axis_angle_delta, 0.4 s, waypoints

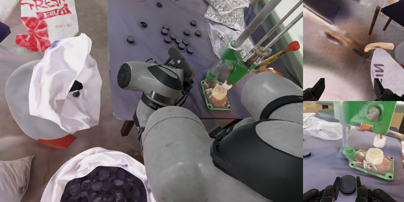R 289 -565 73, -12 -90 -43, -99 11 4, 33. L 349 534 395, 47 0 -89, -1 -100 0, 89. Camera 84 5 690, 26 -50 -82, -56 -77 29

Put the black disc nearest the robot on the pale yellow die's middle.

right position: -7.4 -7.7 -0.2; rotation: -0.03 -0.07 -1.00 23.4; gripper: 0.0
